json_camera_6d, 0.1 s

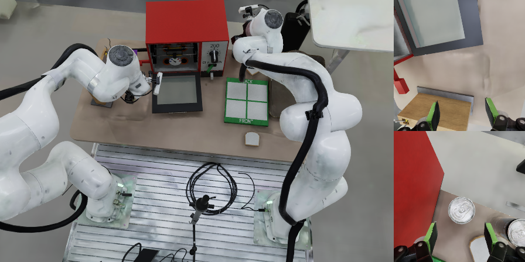R 217 -431 1292, -15 -10 98, 96 -25 12, 74. L -264 -169 1116, -13 14 98, -6 99 -15, 71. Camera 1170, 2 -39 -92
{"right": {"position": [0.217, -0.431, 1.292], "rotation": [-0.234, -0.963, -0.137, 0.961, -0.251, 0.120], "gripper": 0.074}, "left": {"position": [-0.264, -0.169, 1.116], "rotation": [0.989, 0.082, 0.122, -0.064, 0.987, -0.149], "gripper": 0.071}}

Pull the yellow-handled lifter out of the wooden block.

{"right": {"position": [0.217, -0.431, 1.292], "rotation": [-0.234, -0.962, -0.138, 0.960, -0.251, 0.121], "gripper": 0.074}, "left": {"position": [-0.283, -0.189, 1.113], "rotation": [0.987, 0.097, 0.127, -0.074, 0.982, -0.175], "gripper": 0.070}}
